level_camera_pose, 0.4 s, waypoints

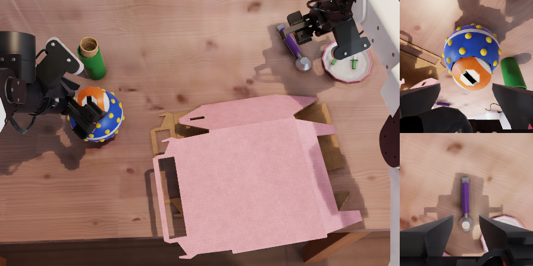R 214 789 556, -14 94 31, 91 0 41, 39. L -199 757 380, 42 84 36, -70 5 71, 78. Camera 885, 0 92 39, 100 0 0
R554697389486594531591500541039 L450689345542584536430505571078

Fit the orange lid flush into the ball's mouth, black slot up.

R554697389486594531591500541040 L450689346525585546412501547078
